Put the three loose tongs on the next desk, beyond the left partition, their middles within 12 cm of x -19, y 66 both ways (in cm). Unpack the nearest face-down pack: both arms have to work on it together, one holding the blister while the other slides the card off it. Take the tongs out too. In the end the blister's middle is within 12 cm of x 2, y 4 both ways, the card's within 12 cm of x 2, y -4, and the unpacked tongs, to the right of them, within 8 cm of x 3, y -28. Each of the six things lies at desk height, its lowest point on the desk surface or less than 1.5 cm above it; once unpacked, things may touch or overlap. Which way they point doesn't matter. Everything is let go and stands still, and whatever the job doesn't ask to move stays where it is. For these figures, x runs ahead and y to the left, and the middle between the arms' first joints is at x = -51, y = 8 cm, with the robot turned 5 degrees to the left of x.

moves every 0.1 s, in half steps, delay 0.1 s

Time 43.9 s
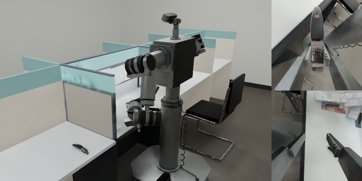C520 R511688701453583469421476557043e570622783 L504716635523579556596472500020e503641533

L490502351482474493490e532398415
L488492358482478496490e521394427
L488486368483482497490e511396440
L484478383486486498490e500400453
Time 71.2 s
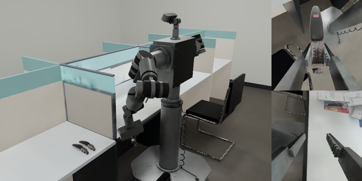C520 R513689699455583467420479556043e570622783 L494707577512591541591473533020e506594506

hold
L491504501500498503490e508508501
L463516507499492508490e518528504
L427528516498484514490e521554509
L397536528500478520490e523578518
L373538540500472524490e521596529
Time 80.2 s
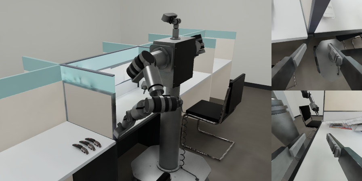C520 R521686734471530409405505532044e587617805 L474710605481576562573468561045e518617514

L500500500
hold
hold
L502500506504498499500e501502502
L506500525515488494500e513514511
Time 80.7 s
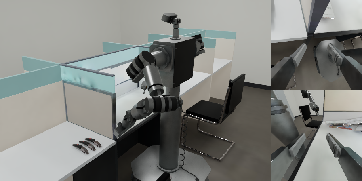C520 R521686734471530409405505532044e587617805 L474709605481575563572468561045e518617514

L509500550527476486500e531532522
L509496573539466482500e544546537
L502490588546456479500e554554550
L492484590552448477500e559560564
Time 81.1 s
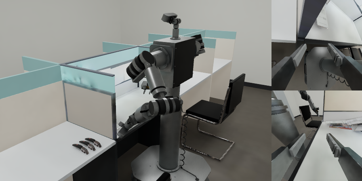C520 R521686734471530409405505532044e587617805 L476709617474562574555446564045e525624520

L478480588557440476500e560560575
L473480582552438480500e562558588
L468484568551434475500e557552595
L469492552548434475500e548544596
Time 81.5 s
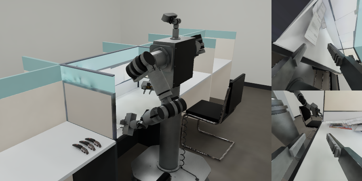C520 R521686734471530409405505532044e587617805 L471705635447537576515415551045e537636537

L478500541541440478500e541536594
L488506531534446478500e534526587
L495510524523456481500e527516574
L499510516517468485500e518510556
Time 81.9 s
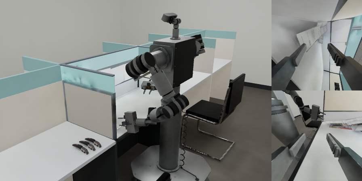C520 R521686734471530409405505532044e587617805 L467706643423529557482405524045e546643555

L503506510510482490500e511504532
L501502504503494498500e503502510
hold
hold
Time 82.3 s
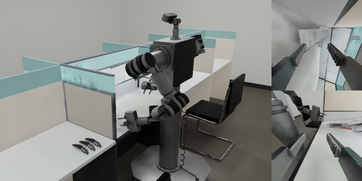C520 R521686734471530409405505532044e587617805 L467707644418530549474405516045e548644562

hold
hold
L498506504500500500516
L496514505500500500516
L496516505500500500519
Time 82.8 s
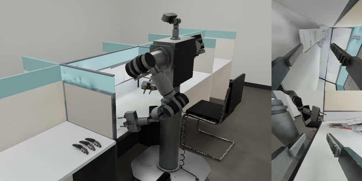C520 R521686734471530409405505532044e587617805 L467709645418530549474405516060e547645562

L496518508500500500516
L496518508e467518499
L496516508e465518496
L488516507
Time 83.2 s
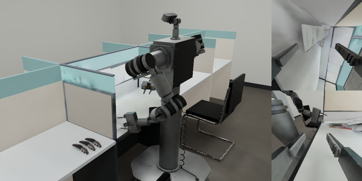C520 R521686734471530409405505532044e587617805 L467712647418530549474405515078e543648564

L483514510
L480512510
L478508511
L476502515e470514502
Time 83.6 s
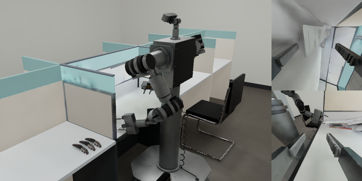C520 R521686734471530409405505532044e587617805 L463715649418530549474405515078e538651566

L476500515e467514502
L476500515
L476500515
L486500508
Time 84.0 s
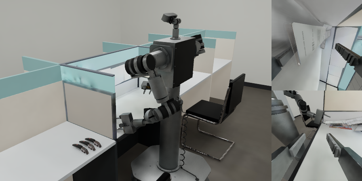C520 R521686734471530409405505532044e587617805 L458715652418530549474405515078e534653567

L488500507
L483500510e476510500
L483498510e473510500
L483500507
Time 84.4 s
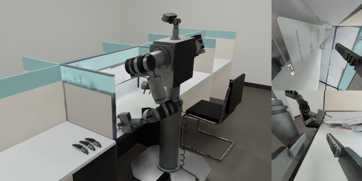C520 R521686734471530409405505532044e587617805 L455715655418530549474405515078e530655568

L485500506
L488500507
L495500504500500500495
L500498500500498500495
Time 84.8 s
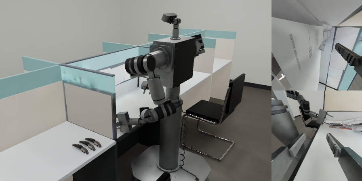C520 R521686734471530409405505532044e587617805 L452715656418530549474405515076e528656569

L500498500500500500495e484504495
L500500500501500502495e478504494
L500498500502500503495
L500494500502500503495
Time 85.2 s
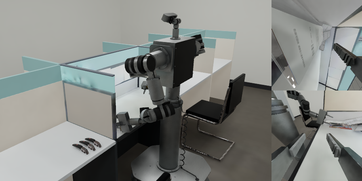C520 R521686734471530409405505532044e587617805 L452715656418529549474404514069e526656568

L500494500502500503495
L500494500504500505495
L500496500502500503495
L500498500500500503495
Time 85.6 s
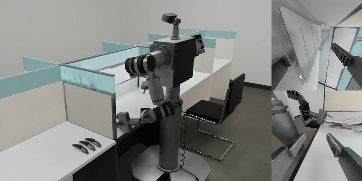C520 R521686734471530409405505532044e587617805 L452714656417527549476404513061e526656569

L500500500501500502495
L500498500501500502495
L500498500500500500495
L500500500500500500495
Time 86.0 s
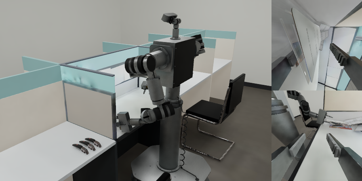C520 R521686734471530409405505532044e587617805 L452714656417526549477404513054e526656569

L500500500500500500495
L500500500500500500495
L500500500500500500495
L500500500500500500495
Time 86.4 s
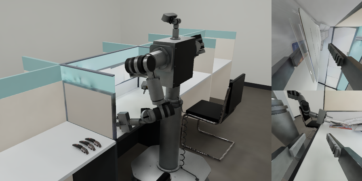C520 R521686734471530409405505532044e587617805 L452714656417526549477404513047e525656569

L500500500500500500495
L500500500500500500495
L500500500500500500495
L500500500500500500495
